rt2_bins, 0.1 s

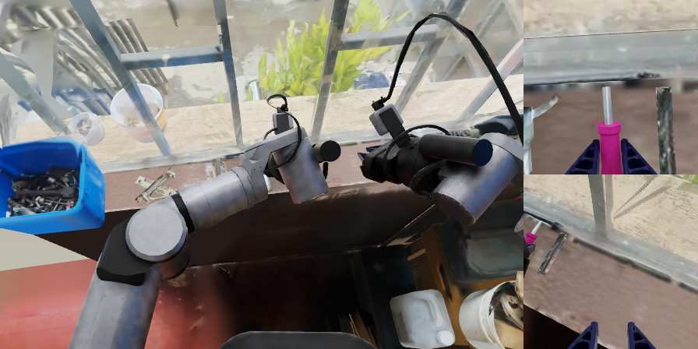R 499 -204 146, 56 36 -75, 53 -85 0, 21. L 532 -42 17, 46 4 -89, 11 -99 1, 16. Camera 151 0 850, 39 2 -92, 0 -100 -2

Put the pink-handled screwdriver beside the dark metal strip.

0 128 128 128 128 128 128 202 127 128 127 128 128 128 223
